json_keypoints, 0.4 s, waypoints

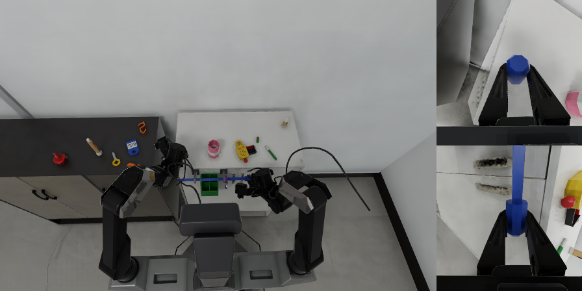R 330 -166 -16, 67 30 -68, 71 -1 70, 22. L 450 148 61, 83 1 -55, 24 -91 35, 22. Camera -81 -7 958, 52 -3 -86, -4 -100 1
{"right": {"points": [249.1, -202.1, 64.7, 315.1, -166.2, -31.2, 345.0, -166.7, -1.6]}, "left": {"points": [349.5, 146.4, 126.7, 454.6, 128.8, 67.8, 444.7, 166.4, 53.3]}}

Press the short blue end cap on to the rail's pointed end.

{"right": {"points": [248.9, -202.4, 64.9, 322.7, -166.5, -23.2, 336.9, -166.7, -9.1]}, "left": {"points": [305.3, 196.4, 117.7, 403.4, 163.7, 56.0, 396.7, 176.2, 42.0]}}
